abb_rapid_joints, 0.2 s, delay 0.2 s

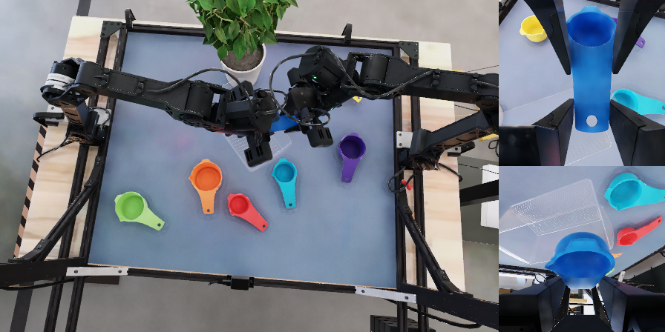R joints -11 83 70 -41 -20 -25, 17 -80 206, -22 60 -77, -94 -34 1, 39. L joints -6 110 97 -42 -16 -19, 2 -37 200, 22 -59 -78, -94 -33 -1, 30. Camera -271 -5 973, 22 1 -98, 8 -100 1
T_ROB_R: MoveAbsJ [-11.3,83.3,69.6,-40.6,-19.6,-24.6], vmax, fine, tool0;
T_ROB_R: g_MoveTo 39.0;
T_ROB_L: MoveAbsJ [-5.6,110.1,97.4,-42.4,-15.8,-19.1], vmax, fine, tool0;
T_ROB_L: g_MoveTo 30.1;

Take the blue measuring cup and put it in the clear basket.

T_ROB_R: MoveAbsJ [-11.3,83.3,69.6,-40.7,-19.7,-24.7], vmax, fine, tool0;
T_ROB_R: g_MoveTo 57.8;
T_ROB_L: MoveAbsJ [-5.7,110.0,97.4,-42.5,-15.9,-19.2], vmax, fine, tool0;
T_ROB_L: g_MoveTo 0.0;
